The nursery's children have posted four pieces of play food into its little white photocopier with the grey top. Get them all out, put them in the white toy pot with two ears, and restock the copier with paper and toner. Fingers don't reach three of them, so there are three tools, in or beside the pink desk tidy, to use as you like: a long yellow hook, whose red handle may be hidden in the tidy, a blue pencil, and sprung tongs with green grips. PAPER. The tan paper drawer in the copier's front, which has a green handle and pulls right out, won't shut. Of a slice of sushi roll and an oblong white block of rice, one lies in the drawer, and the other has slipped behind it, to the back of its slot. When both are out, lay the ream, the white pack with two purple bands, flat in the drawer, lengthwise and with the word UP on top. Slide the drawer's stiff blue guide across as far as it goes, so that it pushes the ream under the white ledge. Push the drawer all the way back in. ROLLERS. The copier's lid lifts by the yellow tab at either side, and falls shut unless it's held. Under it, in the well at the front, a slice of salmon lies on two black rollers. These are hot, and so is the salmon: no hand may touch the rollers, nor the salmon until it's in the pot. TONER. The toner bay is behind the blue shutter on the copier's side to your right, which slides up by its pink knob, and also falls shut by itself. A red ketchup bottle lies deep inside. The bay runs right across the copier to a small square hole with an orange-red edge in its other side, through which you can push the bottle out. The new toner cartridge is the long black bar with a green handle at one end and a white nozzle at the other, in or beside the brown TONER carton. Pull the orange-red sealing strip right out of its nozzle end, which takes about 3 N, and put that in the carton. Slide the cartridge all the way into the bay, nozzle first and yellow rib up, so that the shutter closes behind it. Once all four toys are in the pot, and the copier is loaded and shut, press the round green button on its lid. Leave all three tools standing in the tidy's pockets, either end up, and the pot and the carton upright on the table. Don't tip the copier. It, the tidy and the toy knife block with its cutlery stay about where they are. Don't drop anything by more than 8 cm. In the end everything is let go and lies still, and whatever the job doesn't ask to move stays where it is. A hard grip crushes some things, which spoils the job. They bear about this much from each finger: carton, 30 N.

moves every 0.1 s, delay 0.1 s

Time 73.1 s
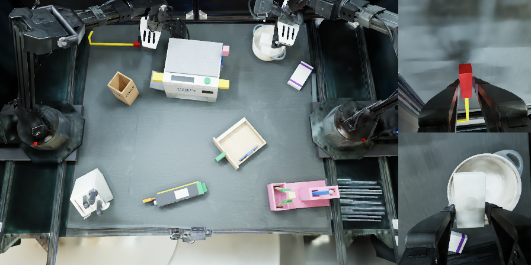C575 R557706384479598504522501597037 L446720386468595498500498400015

R505505507 L505486505502501497490
R504505506 L506486506502501497490
R505505506498502500490 L506486505502500497490
R505505507 L505487505502500498490
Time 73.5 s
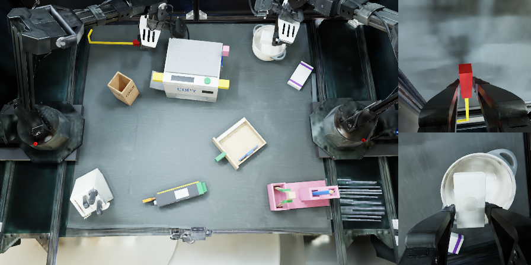C575 R557706386480598504524501597037 L446718386468595498500498400015

R505504506 L506488504502500498490
R504504504 L506488505502500497490
R503504502 L505489505502500497490
R503503501 L506490505503500497490
